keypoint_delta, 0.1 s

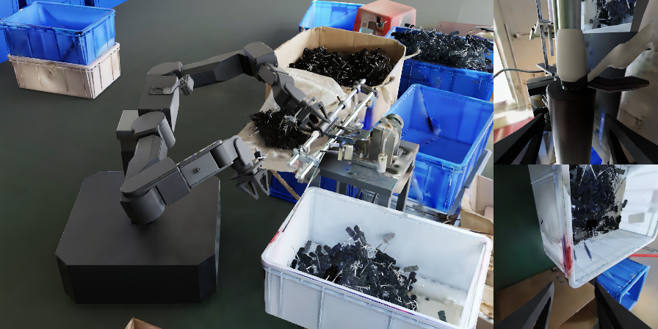R 44 1055 1384, 52 80 -29, 70 -60 -40, 45. L 257 985 1668, 75 50 -44, -43 87 26, 64. Base. Camera 1095, 0 56 83, 100 0 0

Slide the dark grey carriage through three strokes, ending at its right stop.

R500500500497503502503497498 L486485515495507503502501501 B500500500
